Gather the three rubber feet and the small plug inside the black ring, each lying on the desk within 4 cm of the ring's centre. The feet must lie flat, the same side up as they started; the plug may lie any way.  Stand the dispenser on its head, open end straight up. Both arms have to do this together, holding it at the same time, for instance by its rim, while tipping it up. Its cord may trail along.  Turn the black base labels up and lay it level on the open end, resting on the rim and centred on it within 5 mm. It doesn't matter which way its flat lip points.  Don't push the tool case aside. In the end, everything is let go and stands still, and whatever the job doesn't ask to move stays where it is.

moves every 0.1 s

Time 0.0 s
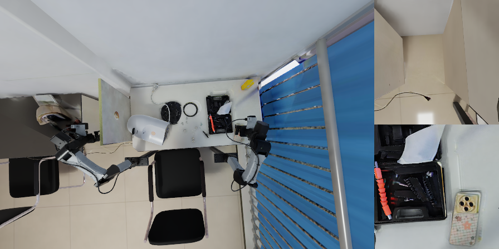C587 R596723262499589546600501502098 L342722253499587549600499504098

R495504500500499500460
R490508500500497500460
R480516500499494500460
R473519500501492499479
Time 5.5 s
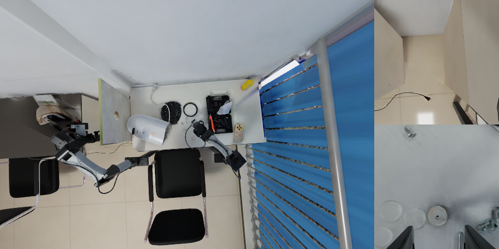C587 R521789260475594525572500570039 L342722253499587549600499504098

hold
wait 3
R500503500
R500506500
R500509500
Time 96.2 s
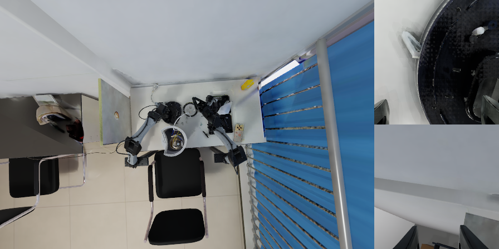C587 R512704305435463567474593526032 L444789292497597523600502506073

R500505501 L498510501
R501505501 L498511502
R500505501 L498512502
R500504501 L498512502
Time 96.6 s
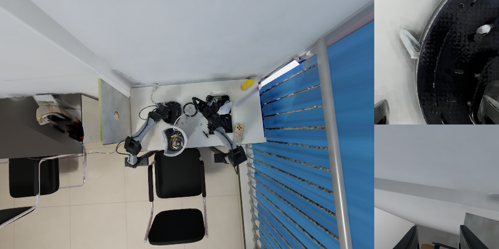C587 R512704305435463567474593526032 L444792292497597523600501506073

R500504501 L498511503
R500504501 L498512502
R500505501 L498513502
R500504501 L498514501
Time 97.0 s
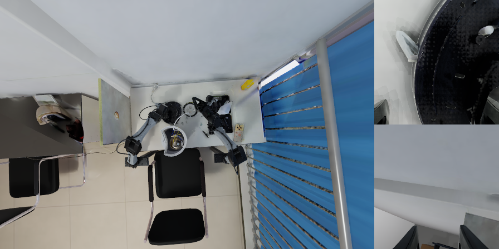C587 R512704305435463567474593526032 L444794292497597524600501506073

R500504501 L498514501
R500504501 L498514501
R501504500 L498514501
R501503500 L498514501
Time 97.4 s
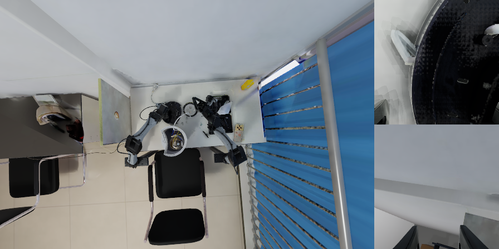C587 R512704305435464567475593526032 L444797292497597524600501506073

R500503500 L498513501
R500502500 L498513500
R501502500 L498513499
L498513498
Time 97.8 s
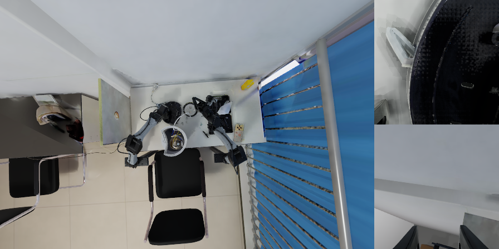C587 R512704305435464567475593526032 L444799292497597524600501506073

L498513498
L500500500500500500500
R500502500
hold
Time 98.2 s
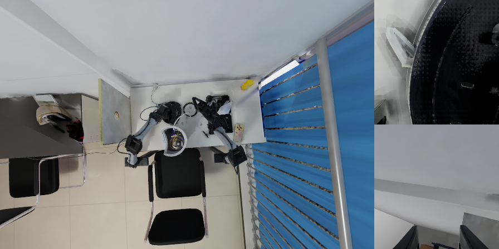C587 R512705305435464567475593525032 L444799292498597524600501506073

hold
L500500500500500500494
L500499500500500500494
L500499500500500500488
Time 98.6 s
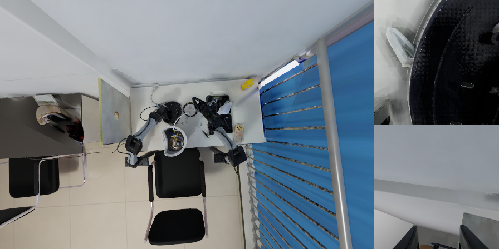C587 R512705305435465567475594525032 L444799292498597524600501506065

L500499500500500500488
L500499500500500500488
L500499500500500500488
L499499500500500501488
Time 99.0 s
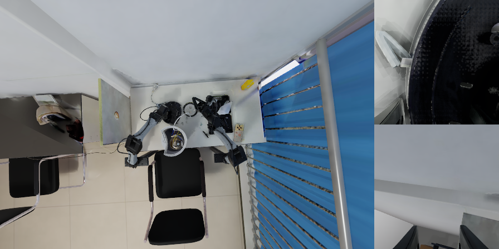C587 R512705305435465568475594525032 L444799292498597524600500506047

L499499500500500501488
L499499500500500501488
L499499500500500501488
L499499500500500501494
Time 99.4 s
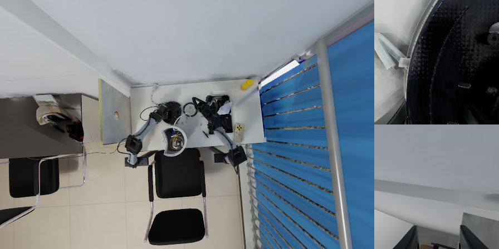C587 R512705305435465568475594525032 L444799292498597524600500506042

L499493501500500501494
L500486501500500500494
L503472504500498498504
L506459508502496495500
